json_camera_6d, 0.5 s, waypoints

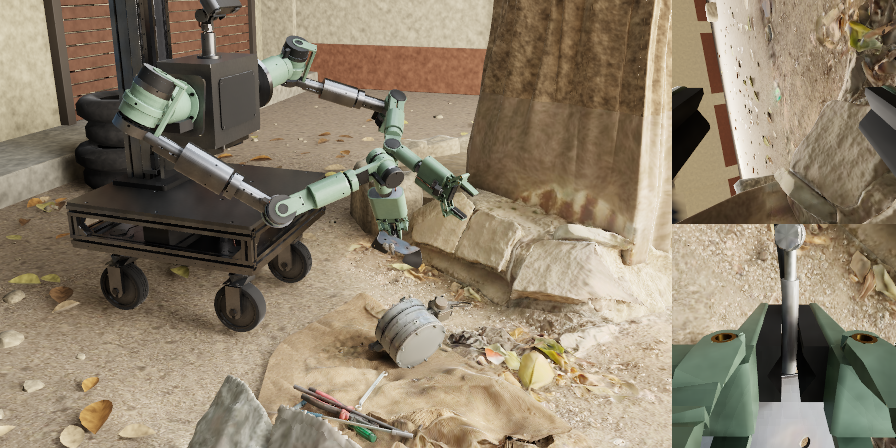R 177 31 1982, 22 60 77, 97 -2 -26, 7. L 384 -49 1913, 63 59 -50, -24 77 59, 74. Camera 962, 0 -94 -34
{"right": {"position": [0.177, 0.031, 1.982], "rotation": [0.145, -0.797, 0.586, 0.965, -0.016, -0.261], "gripper": 0.007}, "left": {"position": [0.384, -0.049, 1.913], "rotation": [-0.735, 0.251, -0.630, -0.244, 0.769, 0.591], "gripper": 0.074}}

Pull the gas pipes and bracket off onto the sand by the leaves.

{"right": {"position": [0.171, 0.069, 2.112], "rotation": [0.138, -0.880, 0.454, 0.962, 0.010, -0.274], "gripper": 0.000}, "left": {"position": [0.384, -0.049, 1.913], "rotation": [-0.735, 0.251, -0.630, -0.244, 0.769, 0.591], "gripper": 0.075}}
